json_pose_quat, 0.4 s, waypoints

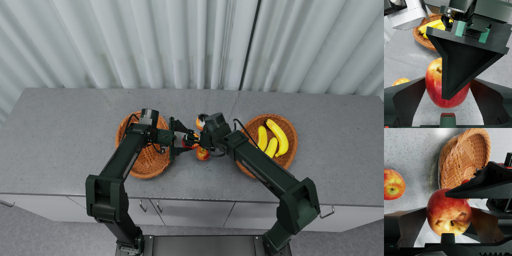R 354 42 192, 37 62 -69, -14 77 62, 67. L 355 49 197, 13 -85 -51, -98 -3 -20, 64. Camera -93 22 976, 55 2 -84, 0 -100 -2
{"right": {"position": [0.354, 0.042, 0.192], "rotation": [0.202, 0.000, 0.920, 0.336], "gripper": 0.067}, "left": {"position": [0.355, 0.049, 0.197], "rotation": [0.275, 0.589, -0.639, 0.411], "gripper": 0.064}}

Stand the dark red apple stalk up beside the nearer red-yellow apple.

{"right": {"position": [0.351, 0.028, 0.180], "rotation": [0.130, -0.020, 0.981, 0.143], "gripper": 0.027}, "left": {"position": [0.352, 0.035, 0.186], "rotation": [0.442, 0.548, -0.516, 0.488], "gripper": 0.025}}
